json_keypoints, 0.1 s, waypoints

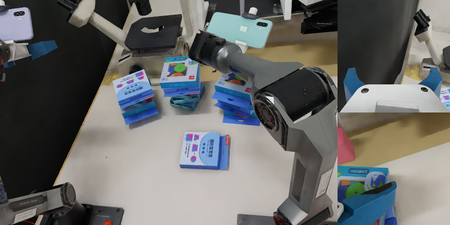R 431 -164 148, 65 -28 -71, -40 -92 -1, 128. L 350 410 321, 83 25 -49, 32 -95 4, 128. Camera -256 -188 761, 62 26 -74, 16 -97 -21
{"right": {"points": [353.1, -131.1, 232.9, 460.7, -96.5, 148.6, 401.6, -232.0, 147.2]}, "left": {"points": [250.6, 379.5, 380.0, 373.9, 339.9, 324.2, 327.0, 480.3, 317.5]}}

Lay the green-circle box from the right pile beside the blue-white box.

{"right": {"points": [354.9, -132.2, 230.2, 462.3, -98.8, 145.1, 402.4, -234.3, 145.3]}, "left": {"points": [250.6, 379.5, 379.9, 373.5, 339.4, 323.6, 327.3, 480.1, 317.7]}}
